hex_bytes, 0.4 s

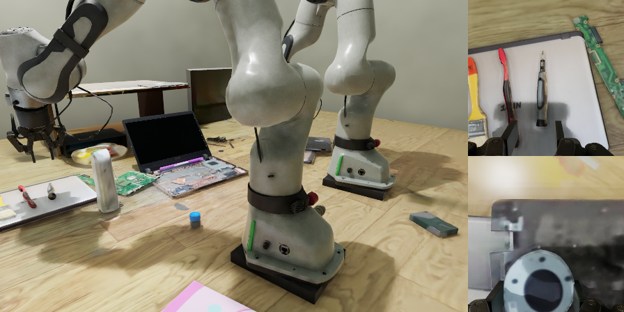R 217 407 1387, -1 100 0, 27 0 96, 70. L -562 280 826, -16 95 26, 83 0 55, 42. Camera 437, 0 32 95, 100 0 0

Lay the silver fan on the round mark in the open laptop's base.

8038007EA800800800A97800800800800800800870
